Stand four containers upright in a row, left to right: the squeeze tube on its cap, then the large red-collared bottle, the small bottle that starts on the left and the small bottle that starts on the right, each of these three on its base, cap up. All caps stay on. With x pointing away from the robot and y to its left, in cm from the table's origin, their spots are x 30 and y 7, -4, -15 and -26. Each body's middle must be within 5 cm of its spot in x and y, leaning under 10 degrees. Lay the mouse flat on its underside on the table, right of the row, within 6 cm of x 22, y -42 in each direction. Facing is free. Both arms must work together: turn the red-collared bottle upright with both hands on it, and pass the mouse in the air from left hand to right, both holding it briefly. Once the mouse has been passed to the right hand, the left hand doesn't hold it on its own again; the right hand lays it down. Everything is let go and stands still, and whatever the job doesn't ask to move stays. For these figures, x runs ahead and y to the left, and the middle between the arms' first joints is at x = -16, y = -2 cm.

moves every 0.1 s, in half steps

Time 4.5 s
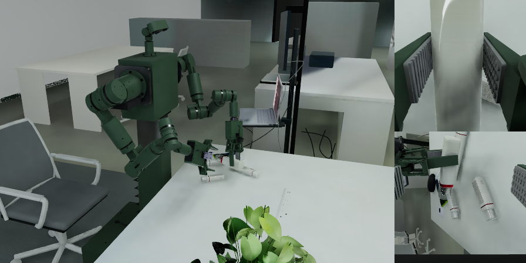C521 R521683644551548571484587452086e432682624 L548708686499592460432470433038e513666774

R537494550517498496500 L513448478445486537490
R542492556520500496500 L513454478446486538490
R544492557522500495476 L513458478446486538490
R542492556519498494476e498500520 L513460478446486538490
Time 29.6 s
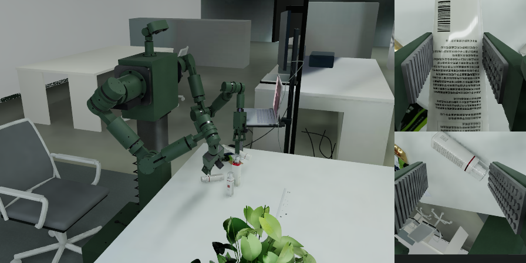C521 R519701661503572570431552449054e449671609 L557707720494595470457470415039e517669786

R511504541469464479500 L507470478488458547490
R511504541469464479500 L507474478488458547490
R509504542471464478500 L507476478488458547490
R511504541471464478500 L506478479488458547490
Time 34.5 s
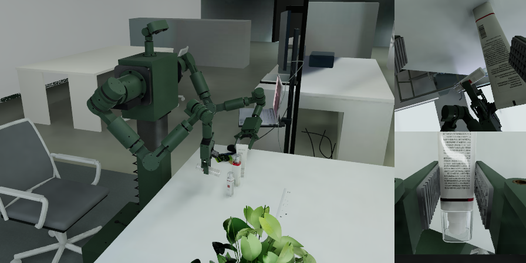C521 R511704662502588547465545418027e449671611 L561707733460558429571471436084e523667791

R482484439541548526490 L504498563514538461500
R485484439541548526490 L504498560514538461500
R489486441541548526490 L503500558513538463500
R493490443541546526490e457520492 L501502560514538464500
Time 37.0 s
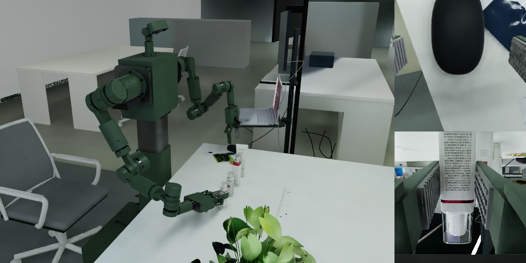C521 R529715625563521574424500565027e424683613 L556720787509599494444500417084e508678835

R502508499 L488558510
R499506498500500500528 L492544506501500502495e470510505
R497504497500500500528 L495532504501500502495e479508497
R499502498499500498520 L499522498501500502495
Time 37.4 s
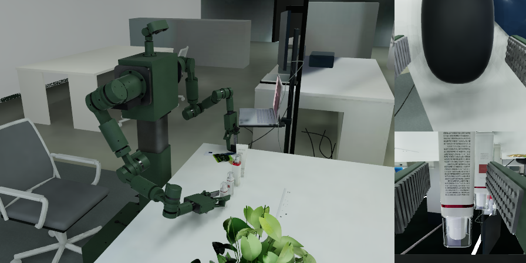C521 R529717624563521574424499565050e424683613 L555729788508600495444500417080e502680837

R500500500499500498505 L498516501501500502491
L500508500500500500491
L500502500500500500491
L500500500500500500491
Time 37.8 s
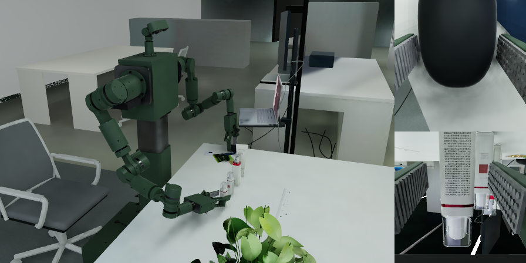C521 R529717624564521574424500565053e424683613 L555731788508600495444500417066e501680837

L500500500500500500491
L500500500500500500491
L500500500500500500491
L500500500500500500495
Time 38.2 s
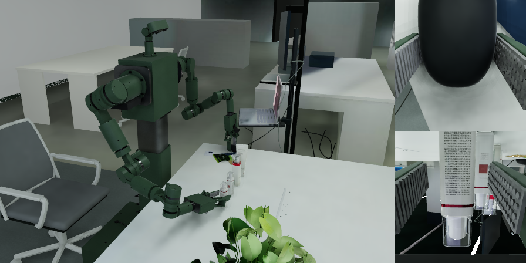C521 R529717624564521574424500565053e424683613 L555731788508600495444500417061e502680836

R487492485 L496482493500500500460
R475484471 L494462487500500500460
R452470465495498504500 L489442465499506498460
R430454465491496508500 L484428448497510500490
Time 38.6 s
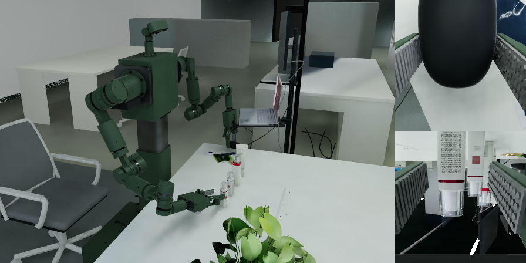C521 R523712619563522575423500564053e421684611 L553723784507600496443501418061e506680832

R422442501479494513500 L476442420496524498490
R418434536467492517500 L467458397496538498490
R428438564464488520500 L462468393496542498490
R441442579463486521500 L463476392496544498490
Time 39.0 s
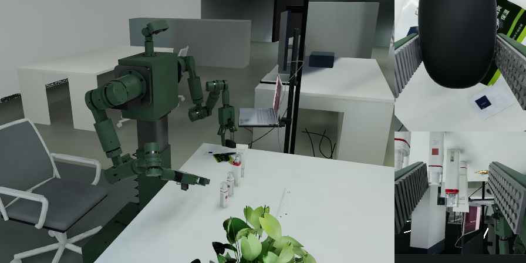C521 R504697628551550570418503557053e414685614 L545712761506599490421499438061e515678816

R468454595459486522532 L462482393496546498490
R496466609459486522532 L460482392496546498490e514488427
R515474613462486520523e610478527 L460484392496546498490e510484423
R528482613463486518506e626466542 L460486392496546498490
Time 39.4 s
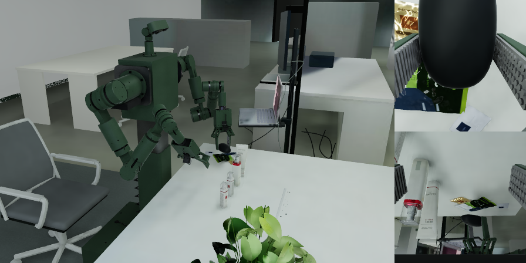C521 R503691648535575557413504549084e427682617 L537710740503599486406498466061e518675802

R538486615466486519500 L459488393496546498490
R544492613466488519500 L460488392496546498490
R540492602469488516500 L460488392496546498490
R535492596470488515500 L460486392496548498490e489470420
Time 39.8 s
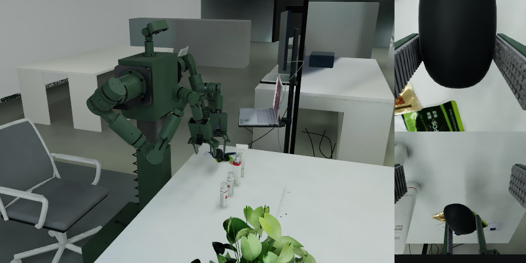C521 R512690675516592535408501538084e454669630 L526707713498598483400499508061e521667786

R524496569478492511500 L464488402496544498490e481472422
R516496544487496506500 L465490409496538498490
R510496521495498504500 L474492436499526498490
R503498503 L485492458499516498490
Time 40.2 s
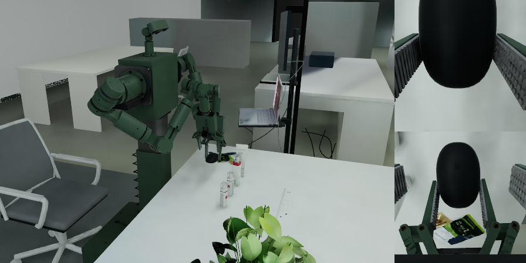C521 R515689683510596528406500535084e462661637 L520705696494598482405500532061e519662773

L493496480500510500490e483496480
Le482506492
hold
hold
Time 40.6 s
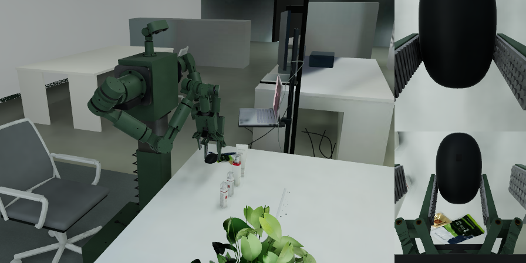C521 R515689683510596528406500535084e462662636 L519705694494598482406500535061e518661771

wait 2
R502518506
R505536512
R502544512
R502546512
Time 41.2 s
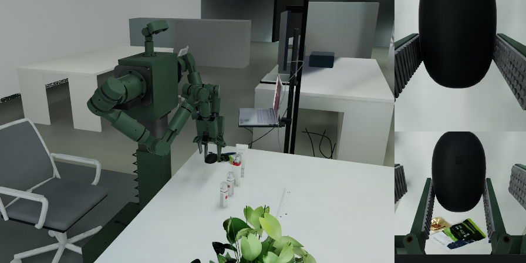C521 R516695685511595528406500535084e459664636 L519705694494598482406500535061e518661771

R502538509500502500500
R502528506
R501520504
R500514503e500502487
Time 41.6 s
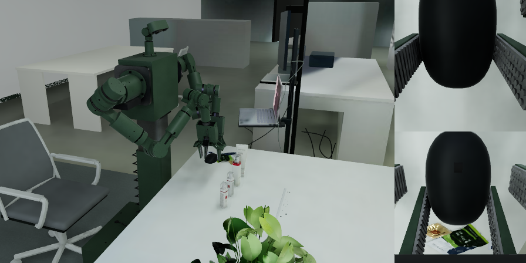C521 R516702687511595528407500535084e457666636 L519705694494598482406500535061e517661771

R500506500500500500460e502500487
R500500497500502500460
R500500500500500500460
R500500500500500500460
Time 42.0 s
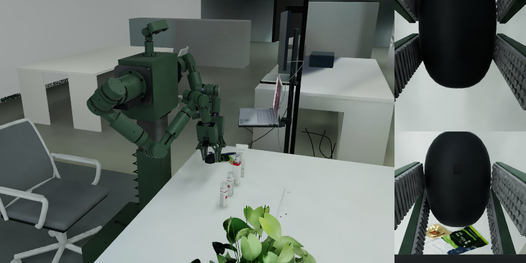C521 R516703687511595528407500536058e457666634 L519705694494598482406500535061e517661771

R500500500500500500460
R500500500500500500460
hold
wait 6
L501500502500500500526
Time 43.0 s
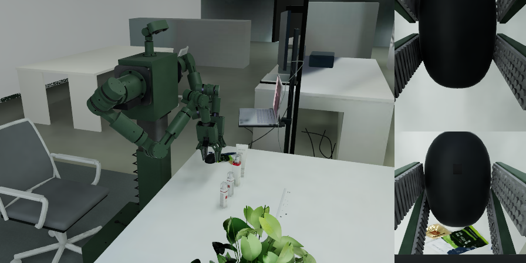C521 R516703687511595528407500536058e457666634 L519705694494598482406500535061e517661771

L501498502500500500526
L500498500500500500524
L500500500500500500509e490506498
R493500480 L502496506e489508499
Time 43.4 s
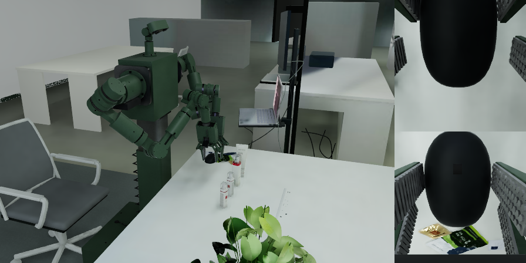C521 R516703687511595528407500536058e457666634 L520705694494598482406500535085e517661770

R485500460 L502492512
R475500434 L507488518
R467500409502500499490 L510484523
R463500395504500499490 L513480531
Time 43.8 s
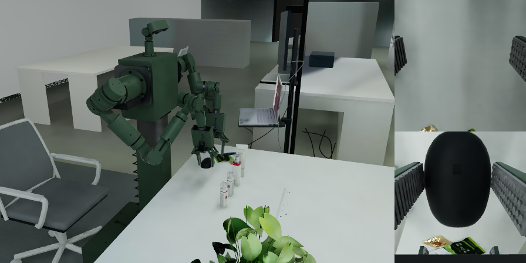C521 R510702670511595529406500535058e451671624 L521702699493598482406500535085e517662772

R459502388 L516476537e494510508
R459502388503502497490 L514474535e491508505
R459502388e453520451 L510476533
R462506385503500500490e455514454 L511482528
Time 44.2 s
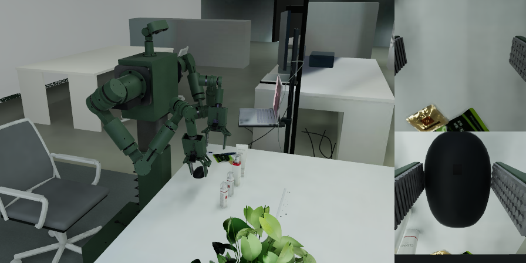C521 R501703644512594531406501535058e441676611 L524696707493598482406500535085e517663773

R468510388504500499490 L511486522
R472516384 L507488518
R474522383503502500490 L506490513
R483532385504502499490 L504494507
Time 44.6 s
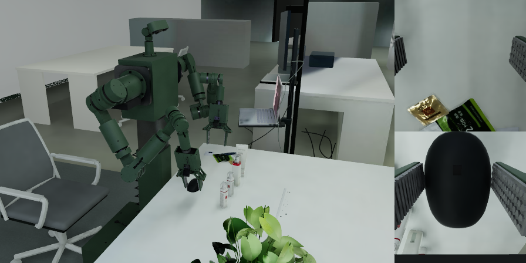C521 R495707619513593534406501535058e431676598 L525694710493598482406500535085e518663774

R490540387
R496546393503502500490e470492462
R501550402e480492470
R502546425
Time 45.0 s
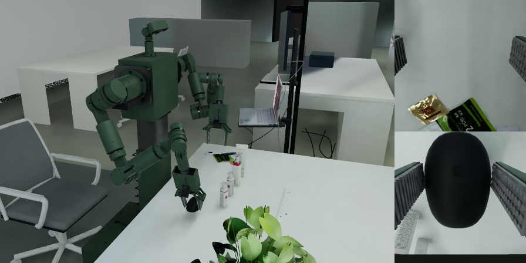C521 R495717597514592536406500535058e423675590 L525694710494598482406500535085e518663774

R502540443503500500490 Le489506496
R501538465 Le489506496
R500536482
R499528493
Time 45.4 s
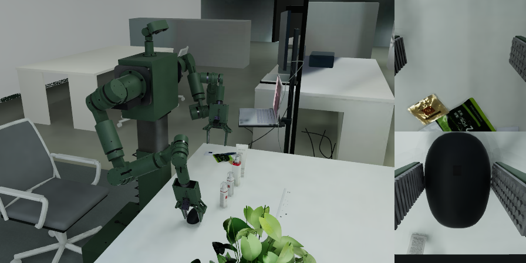C521 R495725590514592537406500535058e421674587 L525694710493598482406500535085e517663773

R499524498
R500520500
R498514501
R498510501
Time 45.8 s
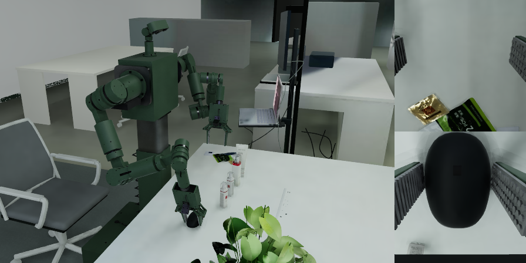C521 R495729590514592537406500535058e420675588 L525694710494598482406500535085e517663773

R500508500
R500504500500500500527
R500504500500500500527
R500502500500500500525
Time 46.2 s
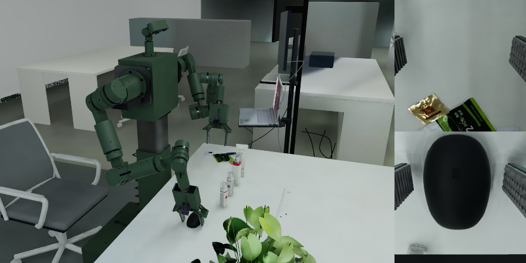C521 R495730590514592537406500535079e420675588 L525694710494598482406500535085e517663773

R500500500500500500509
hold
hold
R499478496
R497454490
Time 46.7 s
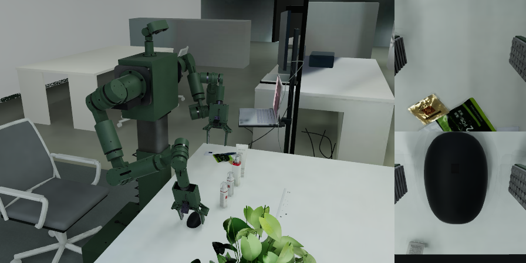C521 R494727589514592537406500535084e421674587 L525694710494598482406500535085e517663773

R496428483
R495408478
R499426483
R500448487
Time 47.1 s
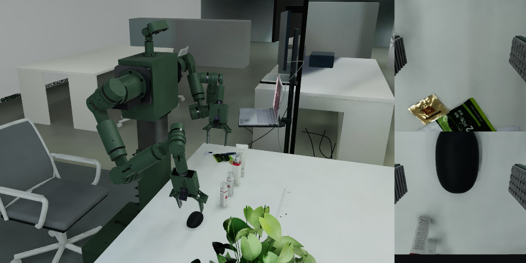C521 R493711586514592537406500535084e425670583 L525694710494598482406500535085e517663773

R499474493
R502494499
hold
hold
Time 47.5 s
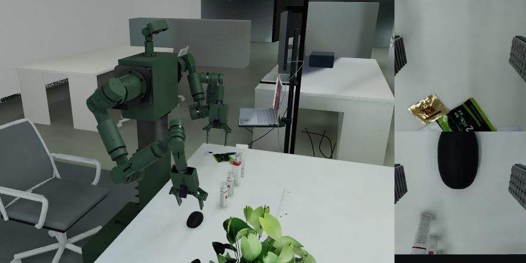C521 R493709585514592537406500535084e426669582 L525694710494598482406500535085e517663773

hold
hold
hold
hold
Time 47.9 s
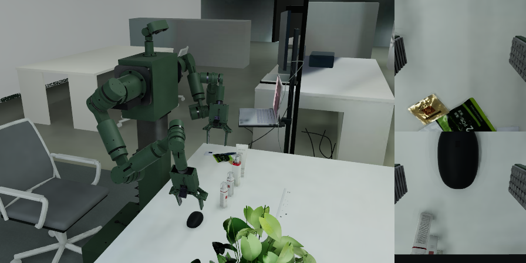C521 R493708585514592537406500535084e426669582 L525694710494598482406500535085e517663773

hold
hold
hold
hold
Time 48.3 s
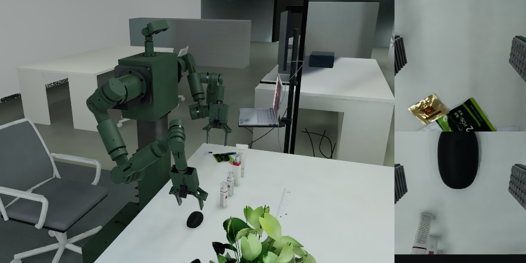C521 R493708585514592537406500535084e426669582 L525694710494598482406500535085e517663773

hold
hold
hold
hold
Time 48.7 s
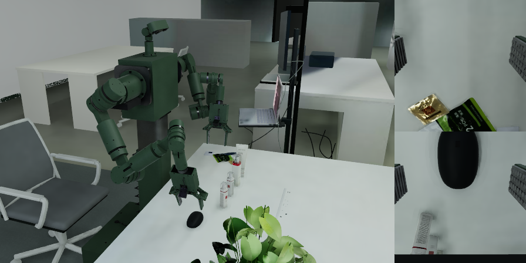C521 R493708585514592537406500535084e426669582 L525694710494598482406500535085e517663773

done
